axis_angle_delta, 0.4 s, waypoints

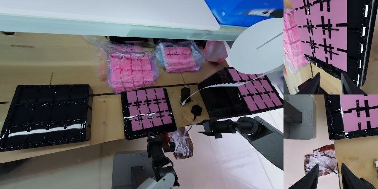R 402 -253 210, -1 35 -94, 100 0 -1, 35. L 373 21 150, 66 3 -75, -75 -3 -66, 33. Base. Camera 389 187 739, 36 -19 -91, -4 -98 19

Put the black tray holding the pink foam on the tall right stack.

right position: -0.9 2.5 -2.0; rotation: -0.98 0.00 0.21 4.7
left position: 1.1 4.0 1.0; rotation: 0.48 -0.69 0.54 0.6; gripper: 3.4
base: 0.0 0.0 -0.1
